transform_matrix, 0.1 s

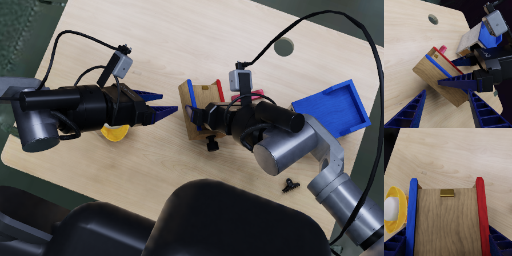R 346 78 100, 24 65 -72, 41 -74 -53, 88. L 311 153 179, 50 -69 -52, -33 -71 62, 59. Camera 118 24 1226, 15 6 -99, 35 -94 0
right matrix: 0.878 0.413 0.242 0.346 0.169 -0.741 0.650 0.078 0.448 -0.530 -0.720 0.100; gripper: 0.088
left matrix: 0.800 -0.331 0.501 0.311 0.140 -0.708 -0.692 0.153 0.584 0.623 -0.520 0.179; gripper: 0.059

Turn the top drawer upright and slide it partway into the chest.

right matrix: 0.923 0.304 0.236 0.349 0.049 -0.702 0.711 0.069 0.381 -0.645 -0.663 0.113; gripper: 0.047
left matrix: 0.834 -0.219 0.506 0.306 0.267 -0.643 -0.718 0.142 0.483 0.734 -0.478 0.184; gripper: 0.073
